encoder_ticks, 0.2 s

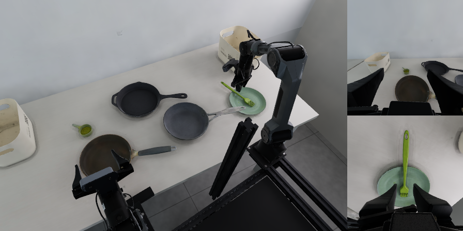R joints -20 109 -70 -3 60 -33, 307 -428 73, -9 -5 -99, 25 -97 2, 39. L joints -1 1 -8 0 14 6, 182 298 272, 100 -2 -6, -2 -99 -10, 99. Camera -170 255 873, 50 -31 -81, -52 -85 0
1820,3292,1257,2009,2728,1675,39,2033,2063,1960,2044,2209,2118,99

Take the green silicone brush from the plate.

1815,3301,1251,2002,2736,1668,38,2033,2063,1960,2044,2209,2118,99
